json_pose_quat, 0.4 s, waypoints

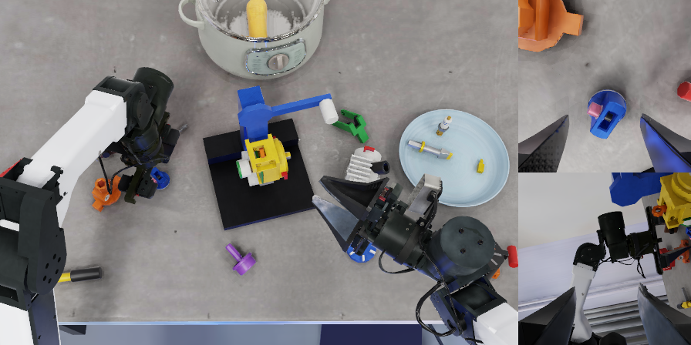R 261 -86 228, 57 82 0, -19 13 -97, 48. L 380 178 34, 0 -1 -100, 95 -32 0, 59. Camera 2 6 878, 41 -1 -91, -2 -100 0
{"right": {"position": [0.261, -0.086, 0.228], "rotation": [0.694, -0.647, 0.288, -0.130], "gripper": 0.048}, "left": {"position": [0.380, 0.178, 0.034], "rotation": [0.002, 0.812, 0.583, -0.004], "gripper": 0.059}}

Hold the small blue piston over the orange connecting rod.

{"right": {"position": [0.261, -0.087, 0.228], "gripper": 0.049}, "left": {"position": [0.383, 0.178, 0.013], "rotation": [0.008, 0.811, 0.585, -0.002], "gripper": 0.057}}
